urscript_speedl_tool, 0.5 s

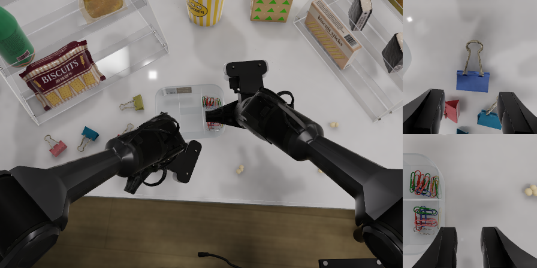R 85 768 342, -4 91 42, 100 0 8, 18. L -118 808 264, -26 95 18, -38 7 -92, 43. Camera 850, 0 93 36, 100 0 0

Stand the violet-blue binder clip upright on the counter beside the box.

speedl(in_tool([0.000, 0.000, 0.000, 0.00, 0.00, 0.00]), a=5) # right
rq_move(205) # right
speedl(in_tool([0.003, -0.002, 0.002, 0.01, 0.01, -0.01]), a=5) # left
rq_move(136) # left
